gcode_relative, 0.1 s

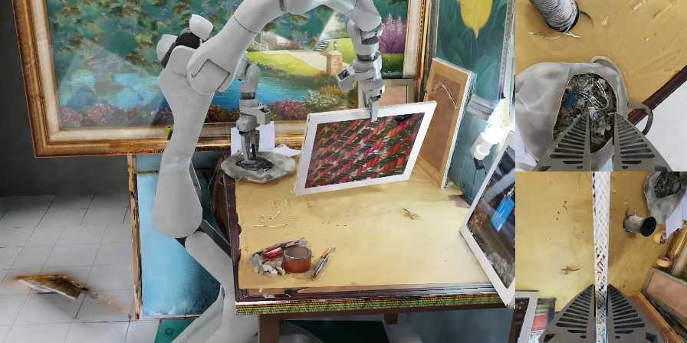R 406 43 361, 26 42 -87, -17 91 39, 20. L 51 443 102, 4 3 -100, -72 -69 -5, 39. Base. Camera -166 -1703 823, 11 93 -34, 99 -11 0

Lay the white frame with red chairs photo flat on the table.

T1 G91 G1 X-2.5 Y13.2 Z-3.6 A1.6 B0.7 C-2.4 S0.0
T2 G91 G1 X0.0 Y0.0 Z0.0 A0.0 B0.0 C0.0 S39.4
